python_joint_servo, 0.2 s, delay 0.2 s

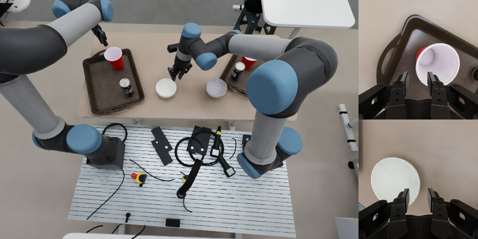R joints -149 -72 108 -127 -76 2, 373 41 105, -12 22 -97, 47 -85 -25, 30. L joints -188 -74 98 -107 -99 39, 553 438 167, -14 -13 -98, -71 -68 19, 30. Camera -225 23 988, 38 0 -93, 1 -100 0
right.servo_j([-2.598, -1.248, 1.883, -2.219, -1.326, 0.043])
right.gripper.move(0.030)
left.servo_j([-3.276, -1.295, 1.712, -1.869, -1.720, 0.684])
left.gripper.move(0.030)

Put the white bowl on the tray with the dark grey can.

right.servo_j([-2.583, -1.176, 1.904, -2.315, -1.326, 0.058])
